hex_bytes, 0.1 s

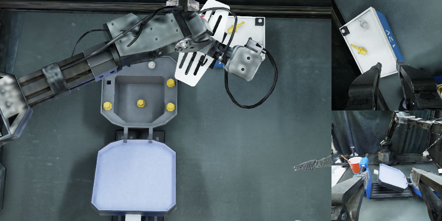R 188 575 -13, -100 -4 3, 3 -1 100, 69. L 91 756 267, 38 91 17, -40 33 -86, 23. Camera 883, -1 98 19, 100 1 0

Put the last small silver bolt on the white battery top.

80080080080080080002876F8C67AD71F7BEA7392B
